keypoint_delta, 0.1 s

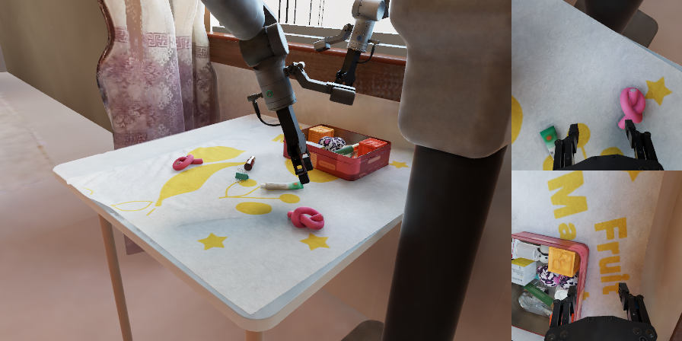R 257 241 1134, -26 96 -9, 59 23 77, 56. L 101 297 682, 35 93 -11, -24 -3 -97, 61. Camera 384, 0 40 92, 100 0 0

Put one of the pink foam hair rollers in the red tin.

R500500500498499496503501503 L491503483497500494508499501
